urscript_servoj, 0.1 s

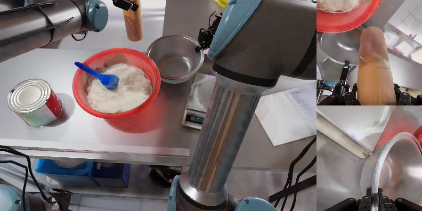R joints 74 -56 81 -95 -60 -39, 657 -215 108, -14 56 -81, -25 77 58, 12. L joints 68 -76 98 -153 -117 28, 649 47 324, 38 -64 -67, 86 50 0, 59. Camera -46 -83 781, 53 3 -85, 5 -100 -1
servoj([1.2865, -0.9829, 1.4204, -1.6622, -1.0447, -0.6803]) # right
rq_move(219) # right
servoj([1.1799, -1.3295, 1.7145, -2.6779, -2.0413, 0.4800]) # left
rq_move(84) # left

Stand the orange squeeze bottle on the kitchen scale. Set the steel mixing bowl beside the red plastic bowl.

servoj([1.2790, -0.9624, 1.4124, -1.6379, -1.0230, -0.6992]) # right
rq_move(255) # right
rq_move(200) # left
